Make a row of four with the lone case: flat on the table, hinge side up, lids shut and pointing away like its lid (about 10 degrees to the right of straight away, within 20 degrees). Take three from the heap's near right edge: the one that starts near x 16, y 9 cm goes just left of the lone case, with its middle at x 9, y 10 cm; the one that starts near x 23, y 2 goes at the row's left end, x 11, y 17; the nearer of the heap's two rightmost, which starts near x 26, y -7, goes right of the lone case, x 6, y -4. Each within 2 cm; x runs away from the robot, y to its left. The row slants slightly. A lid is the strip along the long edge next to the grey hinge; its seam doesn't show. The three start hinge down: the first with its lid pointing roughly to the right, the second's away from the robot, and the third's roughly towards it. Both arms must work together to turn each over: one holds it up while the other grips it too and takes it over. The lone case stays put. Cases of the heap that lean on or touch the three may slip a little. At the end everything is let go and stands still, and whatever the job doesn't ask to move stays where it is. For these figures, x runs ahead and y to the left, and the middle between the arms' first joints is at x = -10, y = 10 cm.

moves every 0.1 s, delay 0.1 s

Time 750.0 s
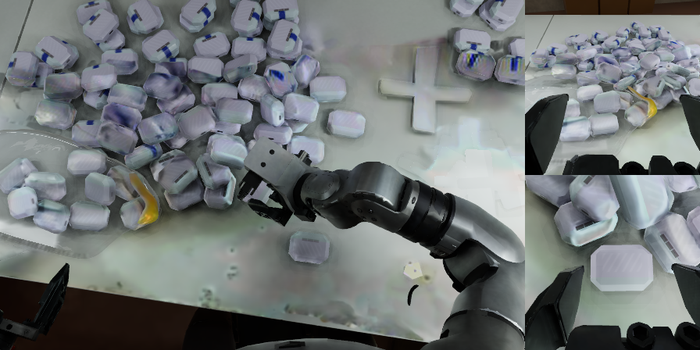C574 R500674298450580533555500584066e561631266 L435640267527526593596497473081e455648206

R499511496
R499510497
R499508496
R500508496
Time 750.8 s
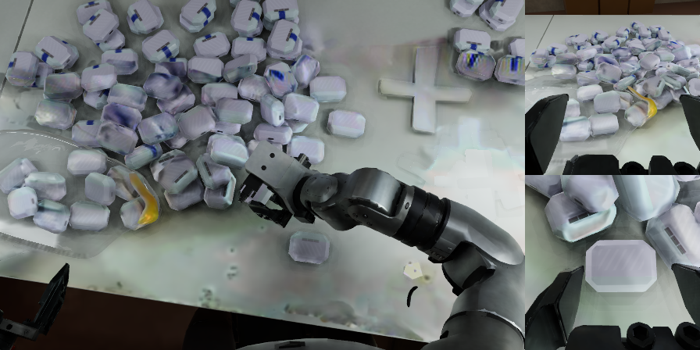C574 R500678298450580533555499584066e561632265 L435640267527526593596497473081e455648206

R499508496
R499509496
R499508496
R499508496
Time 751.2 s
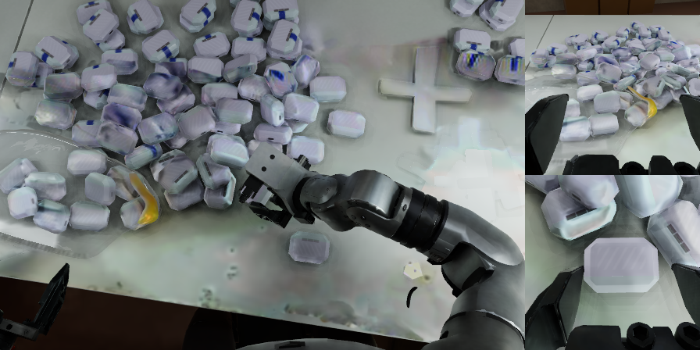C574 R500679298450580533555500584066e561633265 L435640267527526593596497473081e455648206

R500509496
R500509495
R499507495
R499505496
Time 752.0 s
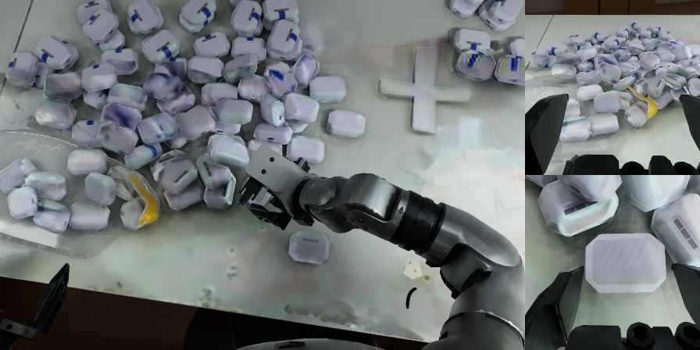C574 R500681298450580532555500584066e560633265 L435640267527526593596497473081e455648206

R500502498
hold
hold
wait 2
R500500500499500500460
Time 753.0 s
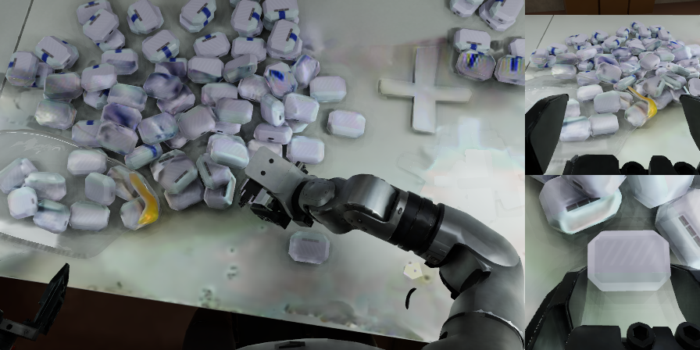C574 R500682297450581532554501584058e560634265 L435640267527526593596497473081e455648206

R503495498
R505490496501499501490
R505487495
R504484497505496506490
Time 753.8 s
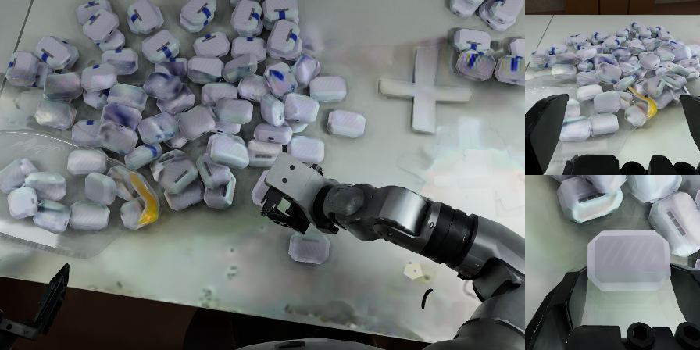C574 R504676295442574533548499588058e569630260 L435640267527526593596497473081e455648206

R502482497510491511490
R499487499507493507490
R497492500504496504490
R499496500
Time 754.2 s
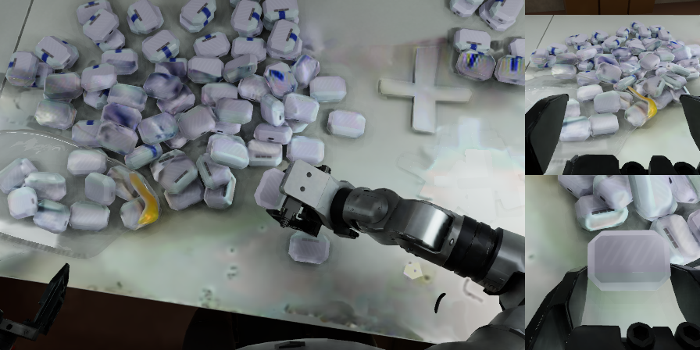C574 R505672294432565533541496591058e573628257 L435640267527526593596497473081e455648206

R500498501
hold
R502493499504497504490
R504487497507494508490
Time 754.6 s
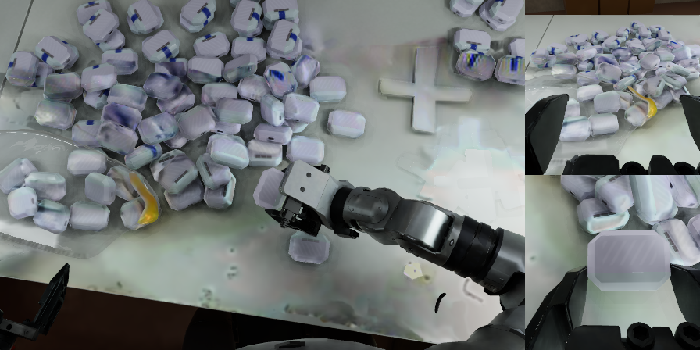C574 R504671294430564533540496592058e574628256 L435640267527526593596497473081e455648206

R505484497508492510490
R503481498509491511490
R504481500510491511490
R505482500510492510490
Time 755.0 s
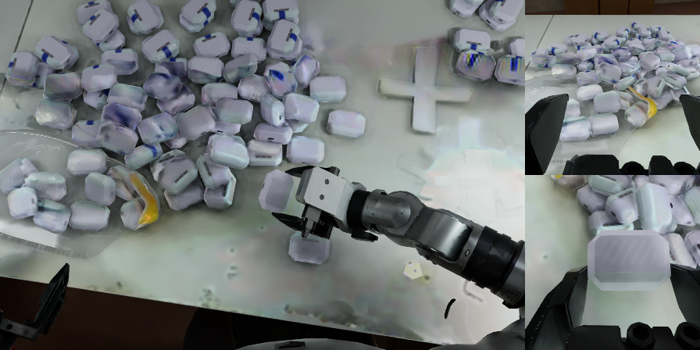C574 R506667292421553530531493595058e577626252 L435640267527526593596497473081e455648206

R505481500510492510490
R506481500509492510490
R506481499509492510490
R506481500509492510490
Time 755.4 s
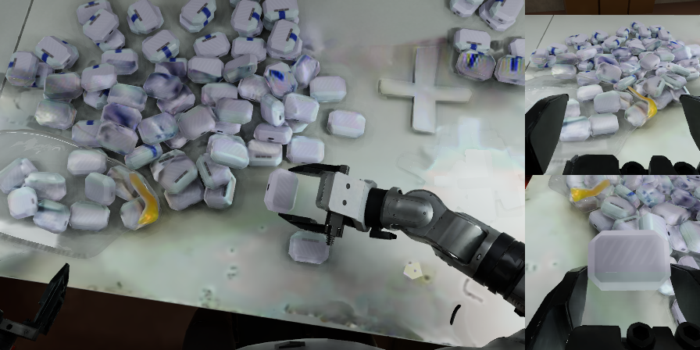C574 R508661290412540525522487597058e579626249 L435640267527526593596497473081e455648206

R507482499509492510490
R507482500509493511490
R505487500506496508490
R504486501506495508490
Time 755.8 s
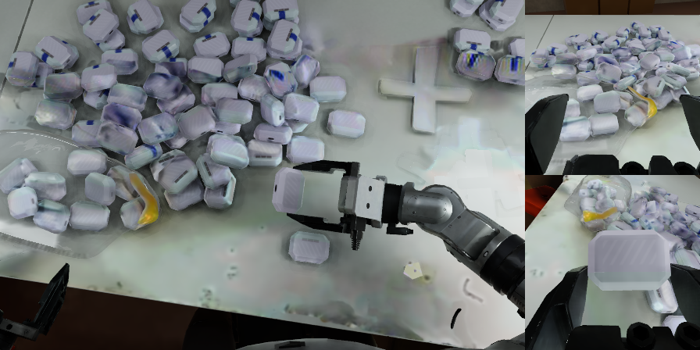C574 R510656289406527519514480597058e579626248 L435640267527526593596497473081e455648206

R505485500506494508490
R506482500507494510490
R505485501505496508490
R505485501505496508490
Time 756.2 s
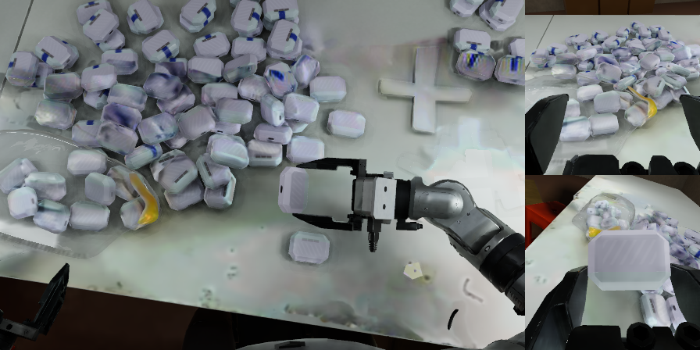C574 R511651288402517513508475596058e578628248 L435640267527526593596497473081e455648206

R505484501505495509490
R506480501507494511490
R506484502506496509490
R506484502505496509490
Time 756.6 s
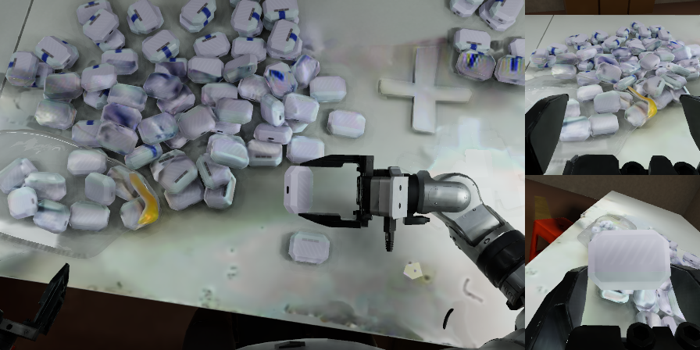C574 R512647288400507506503470595058e577629249 L435640267527526593596497473081e455648206

R506483501506496509490
R507480501506495511490
R506484502505496509490
R506484502505497509490
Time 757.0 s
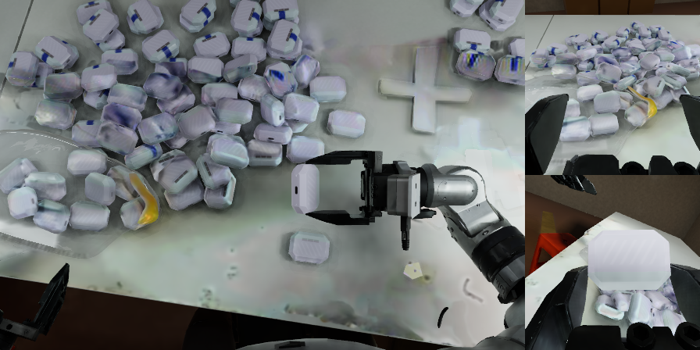C574 R514642287400496498500464593058e575631250 L435640267527526593596497473081e455648206

R507483501506496509490
R507482500506496510490
R505488502504498507490
R504493503501500504490
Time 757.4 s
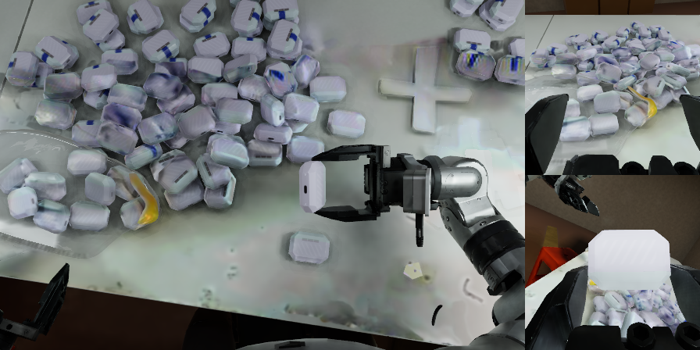C574 R515637286401487492498458591058e573633252 L435640267527526593596497473081e455648206

R502497503
R502497503
R501498503
R501497503
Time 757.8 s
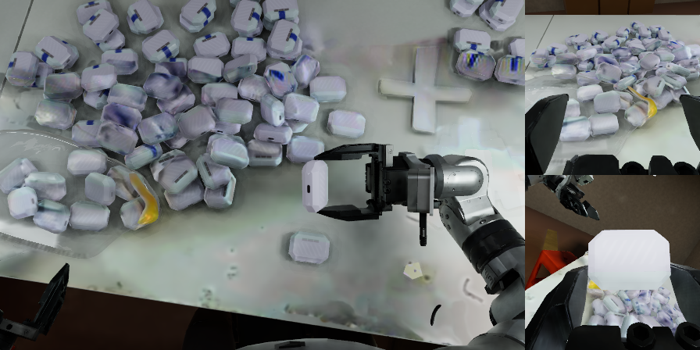C574 R516636286401485491498458591058e573633252 L435640267527526593596497473081e455648206

R501498502
R501499502
hold
hold
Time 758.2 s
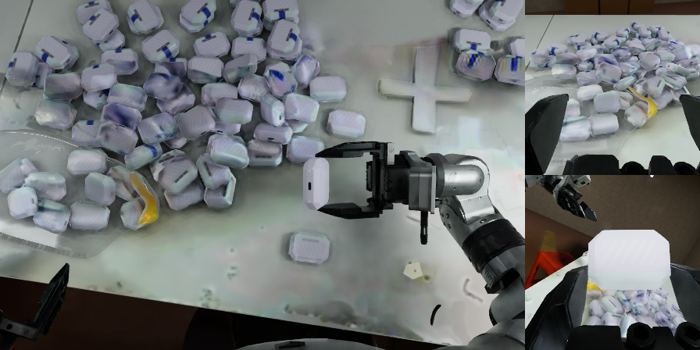C574 R516636287402484492499458591058e573633252 L435640267527526593596497473081e455648206

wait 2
L502501502500501498500e500501501
L506504506501503492500e501503505
L514508513502506483500e503506510
L523511520503510474500e505508516
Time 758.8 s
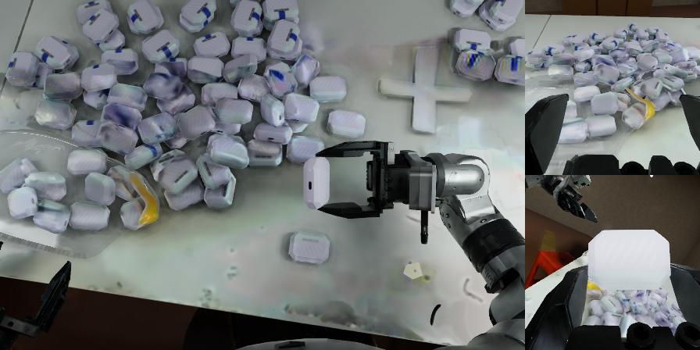C574 R516636287402484492499458591058e573633252 L436641269530524592596492471081e456648207

L534513526502514466500e507510521
L544513530501518461500e508510525
L555512532499523457500e510510528
L566508532497528456500e511508531
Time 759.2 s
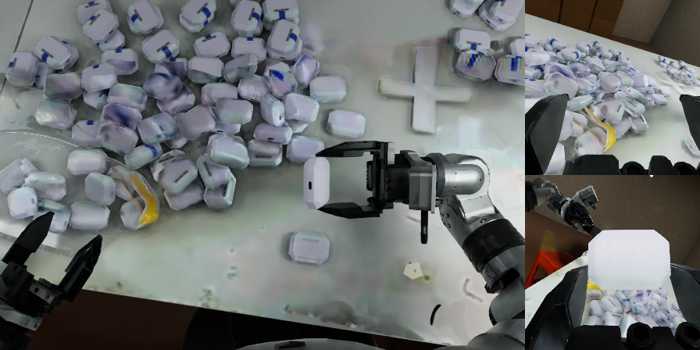C574 R516636287402484492499458591058e573633252 L447645279550504587580458456081e458652215

L574503530495533456500e512507534
L581497524493536458500e513504535
L585492517491539462500e515502535
L585488508489540468500e516500534
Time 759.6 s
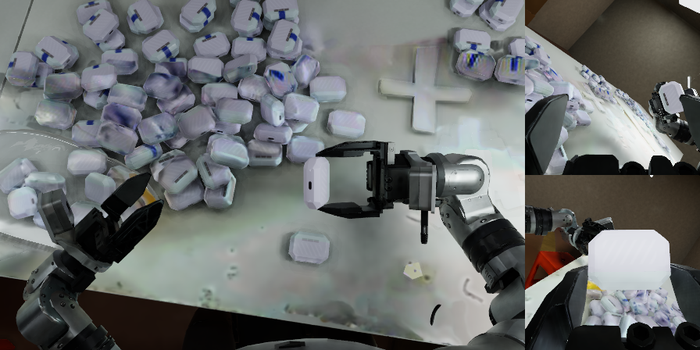C574 R516636287402484492499458591058e573633252 L472646290573475564529427438081e462654227

L580486500489540473500e515497532
L573485493489538479500e514496528
L564486488490535484500e513495525
L553487485491530488500e512495520
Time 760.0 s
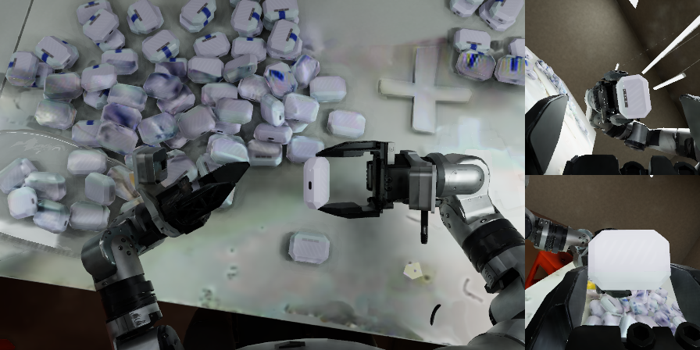C574 R516636287402484492499458591058e573633252 L498642291584456533478418447081e466653238

L541489486493523492500e510496515
L526491489496516495500e507497510
L514492494500509497500e504498506
L507493497501505498500
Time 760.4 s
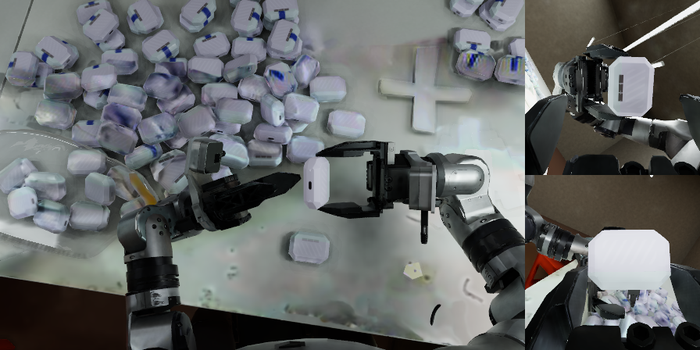C574 R516636287402484492499458591058e573633252 L510640288586452517460416462081e469652243

L505494498502503499500
L504494498502502499500
L504495498
L504495498
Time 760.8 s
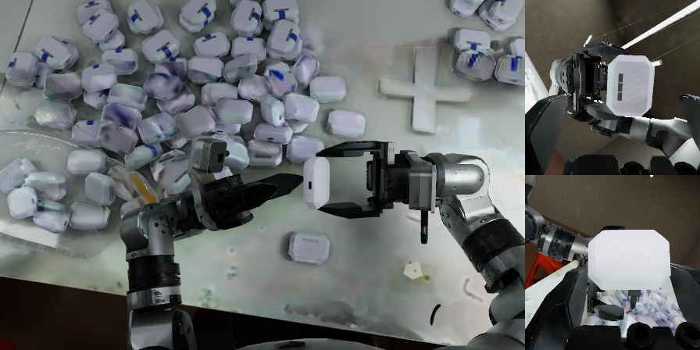C574 R516636287402484492499458591058e573633252 L511640288586451516459417463081e469652243

L503496499
L502496499
L501497499
hold
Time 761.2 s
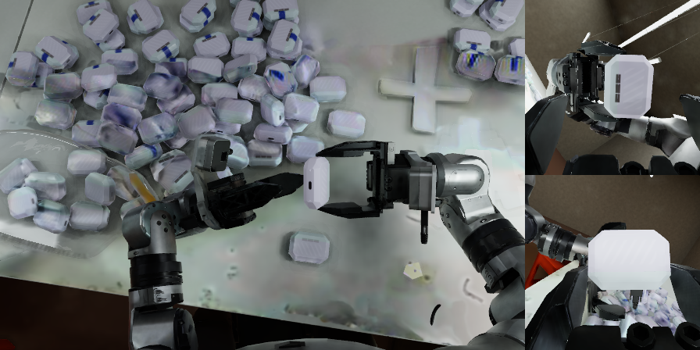C574 R516636287402484492499458591058e573633252 L512639287586451514459417462081e470652243

hold
hold
hold
R498501499 L501499500500500500482
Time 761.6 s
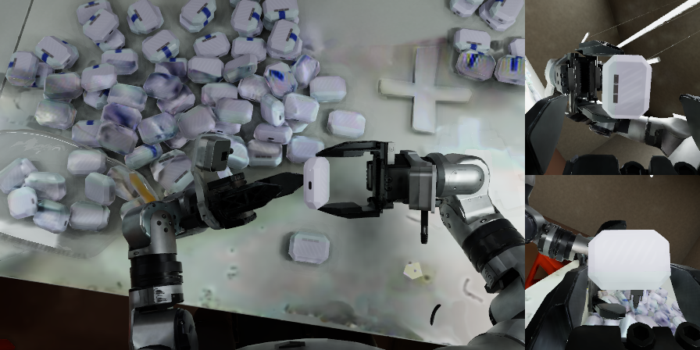C574 R516636287402484492499458591058e573633252 L512638287586450513458418462081e470652243

R496502499 L502499500500500500482
R495503499 L502498500500500500490
R496503498 L502498500
R496503498 L502498500
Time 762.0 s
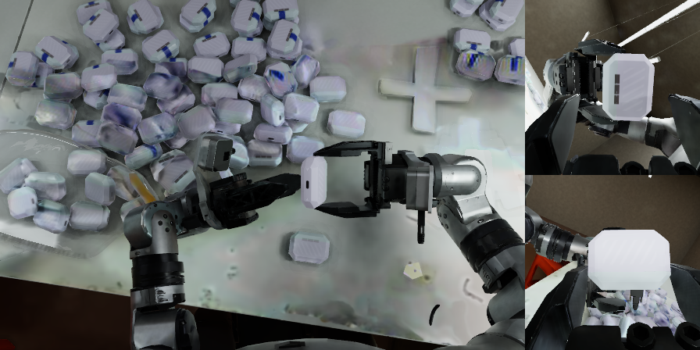C574 R515636287402484493500458591058e572633252 L513638287586450513458417462064e470652243

R495504498 L502497500
R494505498 L501497500501499499500e496501498
R494505498 L501497500e495501498
R495505498 L502497500
